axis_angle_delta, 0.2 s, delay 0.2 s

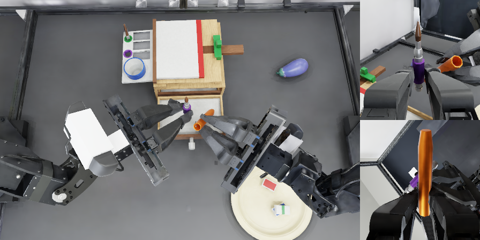R 16 -27 243, 55 84 1, -64 43 -64, 11. L 34 8 249, 54 -84 -5, -84 -54 2, 11. Camera -116 8 679, 30 1 -95, -1 -100 -1

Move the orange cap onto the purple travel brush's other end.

right position: 0.4 0.6 -0.6; rotation: 0.53 0.85 0.01 41.1; gripper: 0.4
left position: -0.2 0.2 6.2; rotation: 0.98 0.20 -0.09 0.4; gripper: 0.0
